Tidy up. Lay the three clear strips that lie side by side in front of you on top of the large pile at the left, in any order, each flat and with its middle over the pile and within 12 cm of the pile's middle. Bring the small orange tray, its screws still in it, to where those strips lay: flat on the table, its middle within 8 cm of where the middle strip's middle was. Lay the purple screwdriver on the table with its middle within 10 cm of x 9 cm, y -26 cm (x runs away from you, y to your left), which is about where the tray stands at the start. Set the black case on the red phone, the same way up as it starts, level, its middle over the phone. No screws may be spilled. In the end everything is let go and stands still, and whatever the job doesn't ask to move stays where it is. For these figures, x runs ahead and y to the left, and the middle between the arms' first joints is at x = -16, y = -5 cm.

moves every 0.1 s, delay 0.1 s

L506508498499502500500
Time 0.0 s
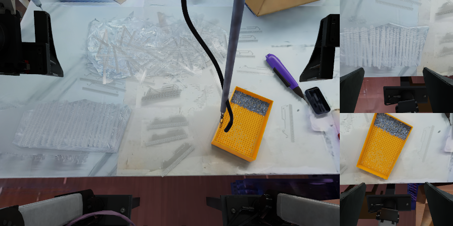C566 R578578308498588548600502500087 L433576308498585552600502499087

L513515495498505501500
L526529490498509502500
L537536486499514502500
L544545481497516503500
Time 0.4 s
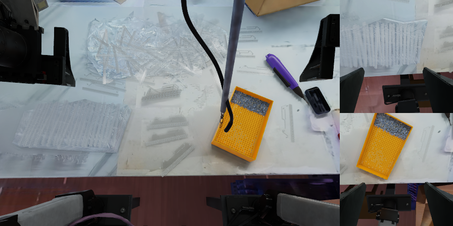C566 R578578308498588548600502500087 L438585307502588547600502492087

L547550481496516503500
L548554481495516503500
L546554481495515503500
L547552480496515503500
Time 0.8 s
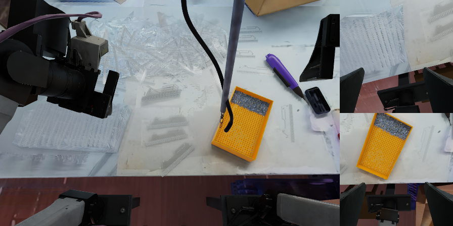C566 R578578308498588548600502500087 L455604300509591539595504469087

L549550480496516502500
L552547479495516502468
L555544479494516502468
L561540477494515503481
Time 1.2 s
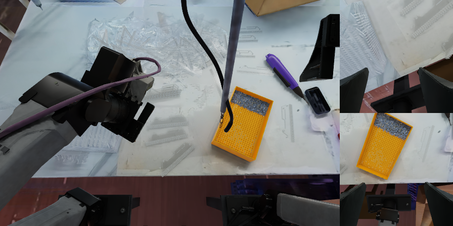C566 R578578308498588548600502500087 L470620293514594532587504451074

L564534476494514503500
L567527475494513502500
L568522476494513502500
L558524486498509499500
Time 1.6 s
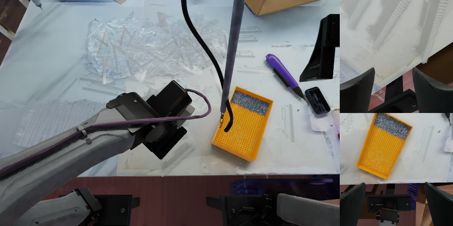C566 R578578308498588548600502500087 L492635282513598517572502430055

L548527494501505496500
L526525498501501497500
L512523498
L503515498
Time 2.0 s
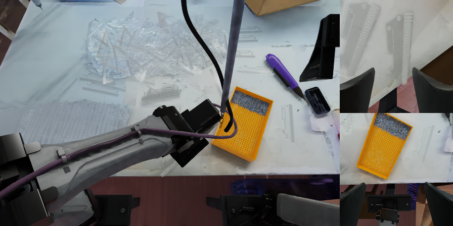C566 R578578308498588548600502500087 L505645280516598515566501425055

L503507499
L504502499
L504501500
L504501500
L504501500
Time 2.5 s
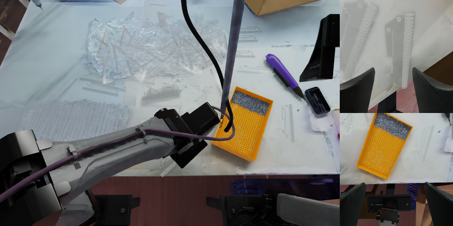C566 R578578308498588548600502500087 L505647280515598515567501426055

L503501499
L502501499
hold
hold
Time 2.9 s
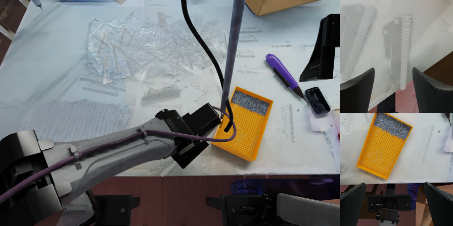C566 R578578308498588548600502500087 L506647280516598515567501426055

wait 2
L501506500
L502512499
L500516498
L498516497
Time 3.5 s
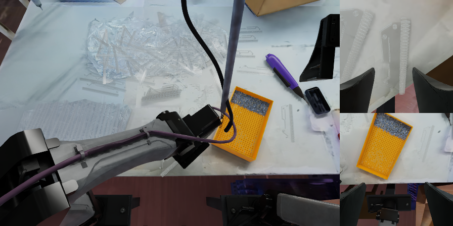C566 R578578308498588547600502500087 L507650280517597516567500425055

L498513498
L499511499
L499510499
L499510500
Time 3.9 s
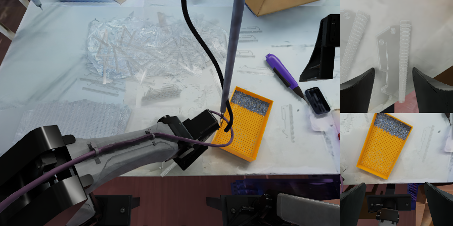C566 R578578308498588547600502500087 L507654279516597515567500426055

L498509499
L497509499
L496509498
L496510498
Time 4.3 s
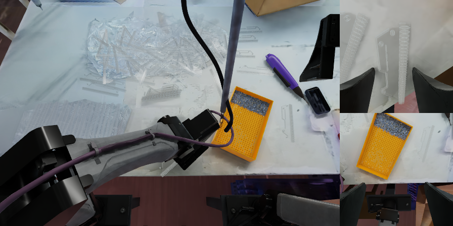C566 R578578308498588547600502500087 L507654280517597516567500425055

L496510498
L496509498
L495510498
L496510498
L495504498499500502472
L496498498499500502472
L495499498498500502483
L495499498499500502488
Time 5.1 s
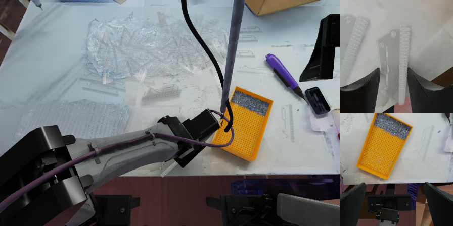C566 R578578308498588547600502500087 L508654280518597516567500426039

L496499498499500502488
L496499498499500502488
L496499499
L496499499
L497499499
L498499499
hold
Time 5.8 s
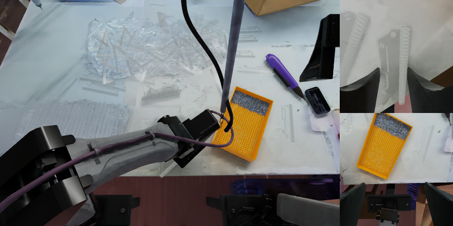C566 R578578308498588547600502500087 L507654280517597516567501426039

hold
hold
L500486501
L500473501
L490454508501496497490
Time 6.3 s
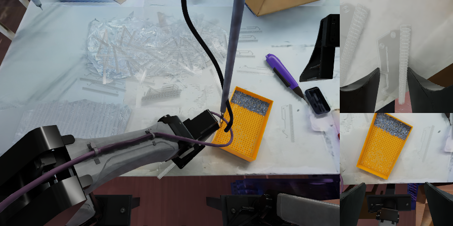C566 R578578308498588547600502500087 L504653278512598513567501426039

L486436517504492493490
L472433525506487491490
L460439529507485491490
L446456528506484493490
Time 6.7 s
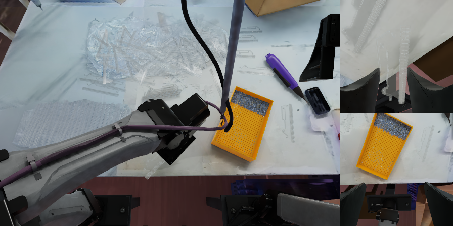C566 R578578308498588547600502500087 L493637279509599512574502433039

L439467528505484494490
L434480527505484495490
L430491523503486496490
L428498519502488497490
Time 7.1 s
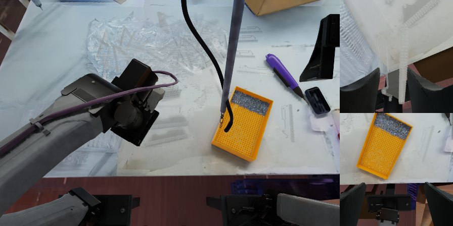C566 R578578308498588547600502500087 L471627289508598519589502454039

L427500517501489498490
L428499518502490498490
L429499519502491498490
L429499521502491498490
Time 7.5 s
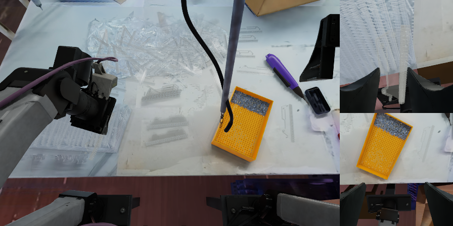C566 R578578308498588547600502500087 L445627294504598519597501475039

L428496526504491498490
L427493529506490498490
L427493530506490499490
L441505527506492500490
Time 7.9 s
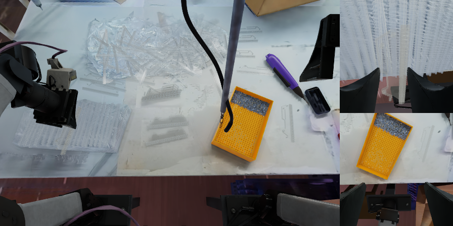C566 R578578308498588547600502500087 L420628299502599517600499493039

L454516523506495500490
L475518516505499500490
L487516512505500500490
L495508509505501500490
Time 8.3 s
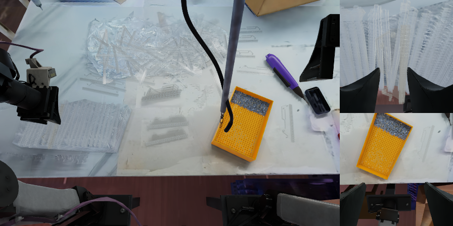C566 R578578308498588547600502500087 L406634303500598518600500501039

L498506504503501499490
L499504503503501498490
L499504503503501498490
L499504503503501498490
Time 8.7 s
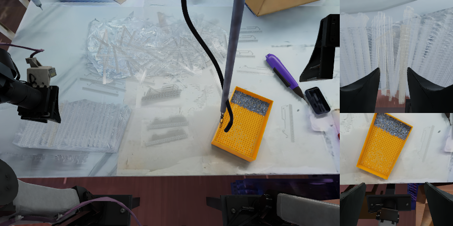C566 R578578308498588547600502500087 L406635304499598520600501500039

L499504503503500499490
L500502502
hold
hold
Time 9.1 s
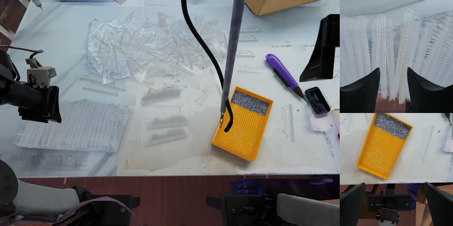C566 R578578308498588547600502500087 L406635305500598521600500500039

L499499501501500500516
L499499500500500500516
L499499500500500500513
hold
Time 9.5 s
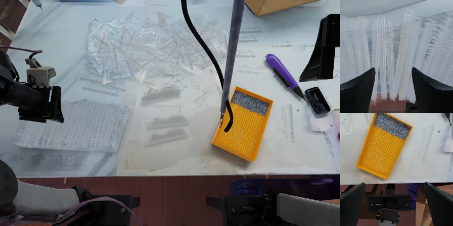C566 R578578308498588547600502500087 L406636305501598522600499500054

hold
hold
L501487501
L503475501
L519470504501510501500
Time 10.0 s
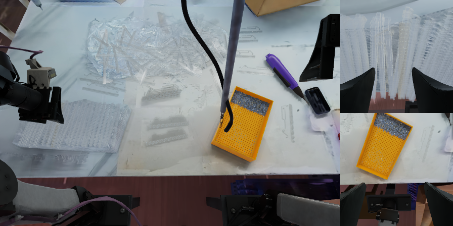C566 R578578308498588547600502500087 L406635304502598520600498500054

L534468511504519502500
L556478511505529502500
L567486512506535502500
L574495507504537501500
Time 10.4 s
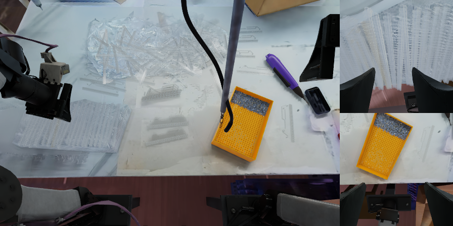C566 R578578308498588547600502500087 L418629305506598519598498480054

L575503502502538500500
L574506502501537500500
L574505502502537500500
L575504502502537499500
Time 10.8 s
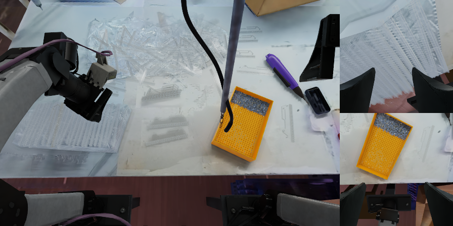C566 R578578308498588547600502500087 L442630307514598516581498441054

L575506500501537499500
L575509501500537500500
L576507505501538499500
L573506509503537498500
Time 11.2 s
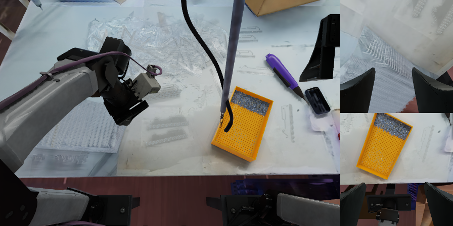C566 R578578308498588547600502500087 L466634306519598507550497413054

L569507510503537498500
L551520507503527498500
L536530506503516498500
L518529502501507499500
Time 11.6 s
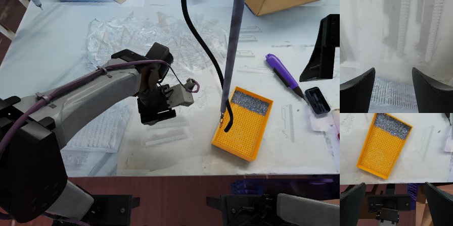C566 R578578308498588547600502500087 L485639309523597503518499402054

L506528494498504501500
L503518493497503502500
L503509494498502501500
L504504495
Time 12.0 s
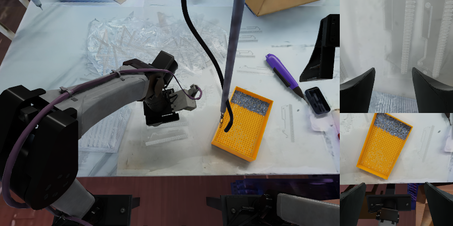C566 R578578308498588547600502500087 L487646310523597502515499401054

L504503495
L504503495
L504503495
L504502496
L502502498
